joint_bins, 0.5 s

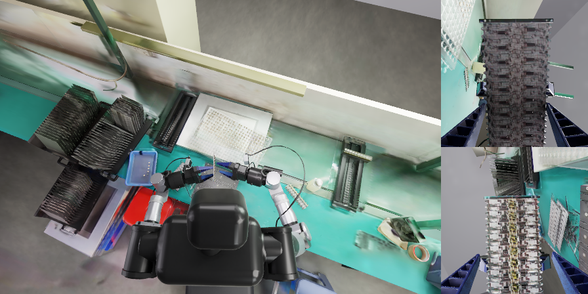R joints -12 -29 15 -91 -108 54 -81, 372 -19 181, 37 91 -19, -20 -13 -97, 86. L joints -13 15 -2 -71 114 75 96, 352 19 183, 30 -95 5, 20 12 97, 74. Camera 20 -39 1330, 38 1 -93, 1 -100 -1

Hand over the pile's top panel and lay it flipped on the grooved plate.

127 131 132 127 132 124 130 215 128 128 128 128 128 128 128 83
